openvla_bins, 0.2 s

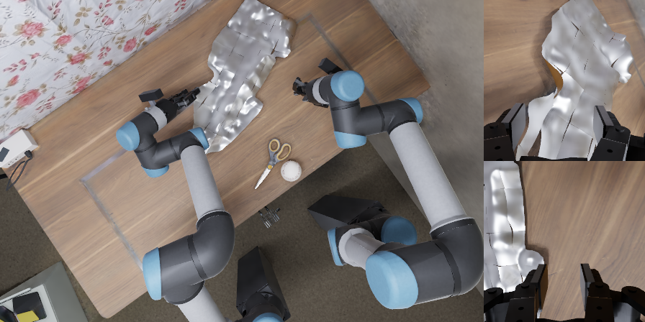R 191 -209 1237, -25 -8 96, 82 51 26, 28. L -174 -232 1323, 57 -57 59, 72 1 -69, 55. Camera 1429, 0 -6 -100

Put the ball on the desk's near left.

140 143 105 119 143 125 84 128 128 128 128 128 128 165
